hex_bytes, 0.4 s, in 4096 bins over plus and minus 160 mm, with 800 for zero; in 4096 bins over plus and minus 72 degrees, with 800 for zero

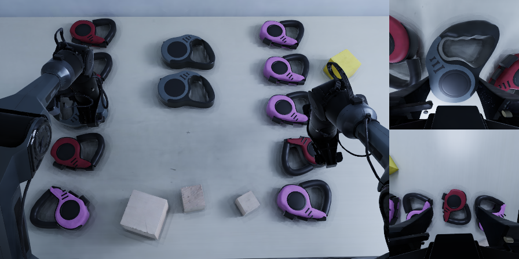R 306 759 306, 25 97 2, 8 0 -100, 99. L -253 826 421, -8 100 -1, -23 -1 97, 89. Camera 851, 2 92 40, 100 -2 0

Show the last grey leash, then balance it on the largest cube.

80080080080A7FC8000008048007887F77FE802836
